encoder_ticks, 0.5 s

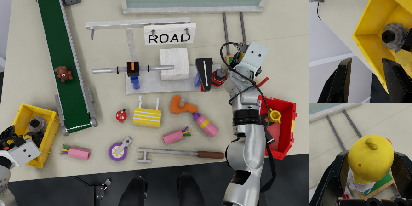R joints -80 -39 39 64 76 30 -32, 481 -274 124, 77 -42 -49, -47 -88 1, 49. L joints 3 58 44 4 22 -15 -60, 262 394 124, 80 7 -60, -57 -24 -78, 36. Camera 138 14 821, 28 0 -96, -2 -100 0
1141,1605,2489,2777,2913,2394,1689,49,2077,2707,2545,2094,2300,1876,1368,36

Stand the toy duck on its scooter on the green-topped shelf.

1165,1618,2490,2782,2911,2353,1690,42,2077,2707,2545,2094,2300,1876,1368,37
